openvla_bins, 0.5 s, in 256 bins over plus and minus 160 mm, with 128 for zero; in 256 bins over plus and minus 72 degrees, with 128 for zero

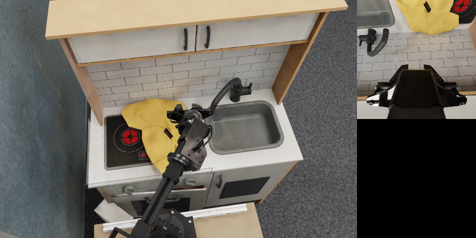R 20 -23 708, -10 -24 97, -99 7 -8, 25. Camera 859, 0 -51 -86

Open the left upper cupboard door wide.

131 52 116 143 133 132 113
